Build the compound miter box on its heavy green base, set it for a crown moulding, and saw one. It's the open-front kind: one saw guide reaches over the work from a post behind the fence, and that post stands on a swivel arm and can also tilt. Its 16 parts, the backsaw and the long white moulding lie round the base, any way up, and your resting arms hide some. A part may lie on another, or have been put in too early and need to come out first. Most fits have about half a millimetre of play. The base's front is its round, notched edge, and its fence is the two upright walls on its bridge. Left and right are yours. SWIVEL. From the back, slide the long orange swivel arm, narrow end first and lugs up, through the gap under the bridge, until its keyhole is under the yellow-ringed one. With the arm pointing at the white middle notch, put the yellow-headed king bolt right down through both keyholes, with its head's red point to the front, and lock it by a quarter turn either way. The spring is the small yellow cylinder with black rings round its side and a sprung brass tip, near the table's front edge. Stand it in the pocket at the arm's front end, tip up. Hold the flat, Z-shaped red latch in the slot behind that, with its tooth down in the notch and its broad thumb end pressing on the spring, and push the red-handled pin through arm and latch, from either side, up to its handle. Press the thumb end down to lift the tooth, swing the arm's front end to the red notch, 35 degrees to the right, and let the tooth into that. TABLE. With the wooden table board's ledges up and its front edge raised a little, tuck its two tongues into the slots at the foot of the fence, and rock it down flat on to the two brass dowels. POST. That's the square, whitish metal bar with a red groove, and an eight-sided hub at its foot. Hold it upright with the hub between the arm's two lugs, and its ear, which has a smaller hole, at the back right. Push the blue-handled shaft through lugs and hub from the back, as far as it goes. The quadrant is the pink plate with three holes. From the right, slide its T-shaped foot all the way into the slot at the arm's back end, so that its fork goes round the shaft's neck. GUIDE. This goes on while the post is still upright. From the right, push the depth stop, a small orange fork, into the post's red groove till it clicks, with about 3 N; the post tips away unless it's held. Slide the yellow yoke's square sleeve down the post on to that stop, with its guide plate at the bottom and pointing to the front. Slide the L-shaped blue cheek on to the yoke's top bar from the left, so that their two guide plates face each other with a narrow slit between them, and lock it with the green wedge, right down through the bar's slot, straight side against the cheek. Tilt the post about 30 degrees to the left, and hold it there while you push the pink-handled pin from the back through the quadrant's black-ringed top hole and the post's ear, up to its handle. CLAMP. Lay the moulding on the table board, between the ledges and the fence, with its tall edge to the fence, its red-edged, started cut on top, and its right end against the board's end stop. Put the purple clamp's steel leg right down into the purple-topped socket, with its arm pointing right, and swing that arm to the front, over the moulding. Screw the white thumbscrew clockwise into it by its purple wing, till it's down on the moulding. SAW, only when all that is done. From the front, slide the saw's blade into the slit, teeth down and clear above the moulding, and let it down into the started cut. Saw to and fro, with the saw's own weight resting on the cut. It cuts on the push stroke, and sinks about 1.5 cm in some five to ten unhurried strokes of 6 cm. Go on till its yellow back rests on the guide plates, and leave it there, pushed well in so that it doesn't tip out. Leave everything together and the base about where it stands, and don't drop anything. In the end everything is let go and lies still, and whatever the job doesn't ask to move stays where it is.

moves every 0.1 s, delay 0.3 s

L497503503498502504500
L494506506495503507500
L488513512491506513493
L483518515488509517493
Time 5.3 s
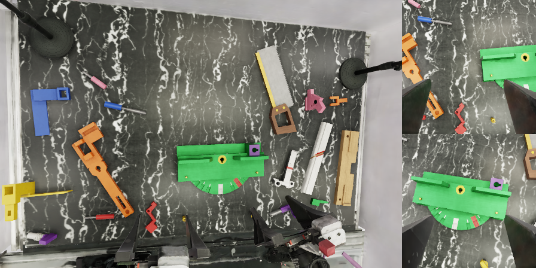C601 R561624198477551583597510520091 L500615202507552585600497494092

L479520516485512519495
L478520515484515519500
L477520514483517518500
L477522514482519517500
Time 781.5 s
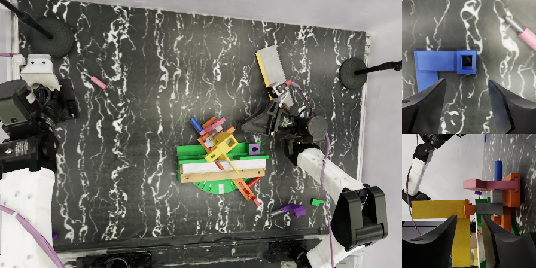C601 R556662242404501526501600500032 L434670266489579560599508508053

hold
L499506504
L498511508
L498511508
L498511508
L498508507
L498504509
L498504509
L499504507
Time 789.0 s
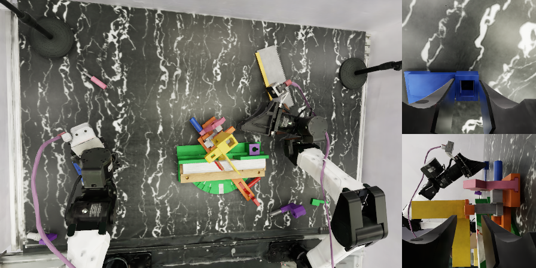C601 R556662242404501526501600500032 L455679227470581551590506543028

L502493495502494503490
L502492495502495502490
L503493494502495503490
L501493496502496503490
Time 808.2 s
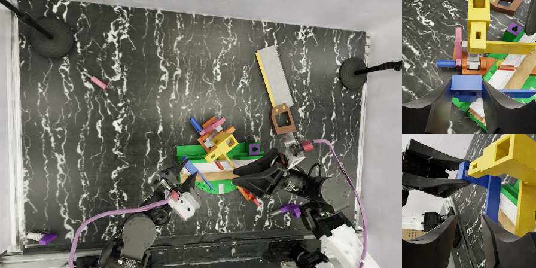C601 R544638212408514537530585543032 L521641220575524562564498423034

L516488504507503494490
L514486504507502494490
L511485504507502494490
L509485503506501495490
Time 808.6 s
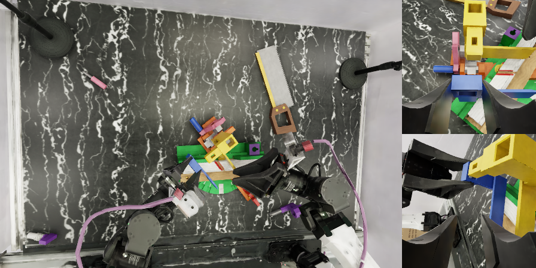C601 R544638212408514537530585543032 L524642221576522560562497422034

L508485502506501495490
L508485502506501495490
L508485502506501495490
L507486502506501495490
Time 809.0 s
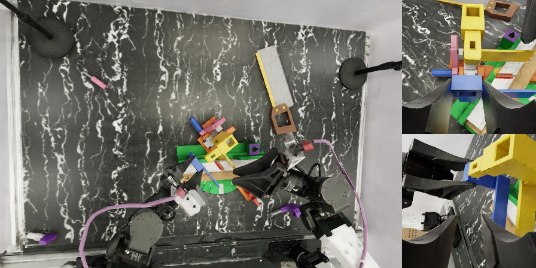C601 R544638212408514537530585543032 L525642221577521560562498422034

L504487503505501496490
L502490503504500497490
L501493502
L501496501
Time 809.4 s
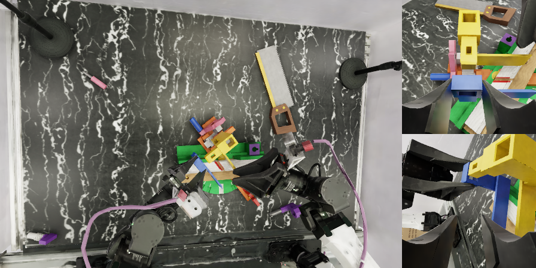C601 R544638212408514537530585543032 L526640221578517560561498421034

hold
hold
hold
hold
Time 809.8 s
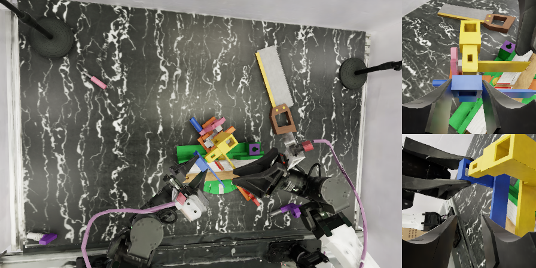C601 R544638212408514537530585543032 L527638222578514561562499421034

L502501500
L505500501
L504500501
L503499502
L500497503
L500496503
L500496503
